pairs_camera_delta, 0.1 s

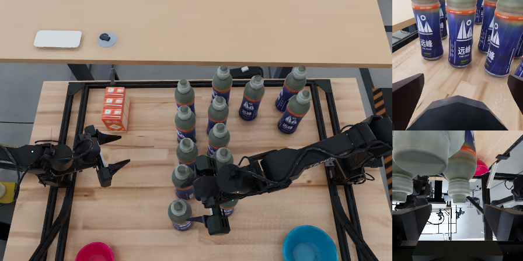R -20 178 768, -81 37 45, 17 89 -42, 80. L -228 59 950, 87 -23 43, 41 83 -38, 80. Camera 1018, -1 -42 -91

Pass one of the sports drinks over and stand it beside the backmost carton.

R: position x=-3 y=+4 z=+2 rotation rx=+0.4 ry=+0.4 rz=+0.2 | L: position x=+0 y=+0 z=+0
